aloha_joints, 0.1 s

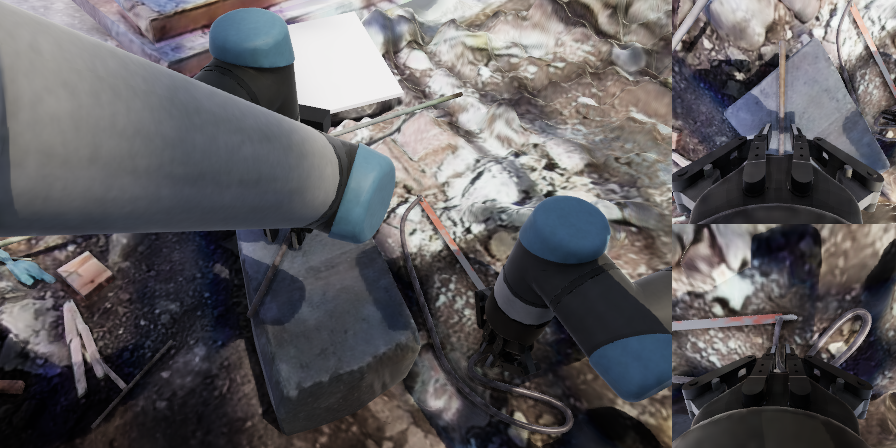R joints -173 -67 154 -183 -91 94, 297 -184 16, 11 -1 -99, -99 -5 -11, 10. L joints -225 -73 115 -137 -90 -9, 475 64 156, 6 -6 -100, -58 -81 1, 27. Camera -18 139 682, 67 -20 -72, -29 -96 0
[-3.934, -1.274, 2.002, -2.385, -1.566, -0.163, 0.32, -3.020, -1.176, 2.682, -3.189, -1.592, 1.642, 0.12]

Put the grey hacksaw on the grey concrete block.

[-3.923, -1.368, 1.971, -2.266, -1.567, -0.153, 0.33, -3.020, -1.176, 2.682, -3.189, -1.592, 1.642, 0.01]
